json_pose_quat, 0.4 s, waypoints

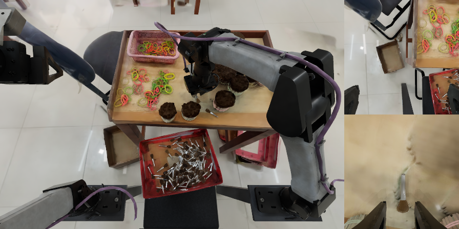R 374 -46 31, -3 -2 -100, 27 -96 1, 28. L 272 348 298, 45 -1 -89, 0 -100 2, 90. Camera 56 52 578, 38 0 -92, 0 -100 0
{"right": {"position": [0.374, -0.046, 0.031], "rotation": [0.007, 0.990, 0.138, -0.017], "gripper": 0.028}, "left": {"position": [0.272, 0.348, 0.298], "rotation": [0.008, 0.973, 0.001, 0.232], "gripper": 0.090}}

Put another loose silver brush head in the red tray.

{"right": {"position": [0.378, -0.050, 0.005], "rotation": [0.005, 0.992, 0.123, -0.004], "gripper": 0.027}}
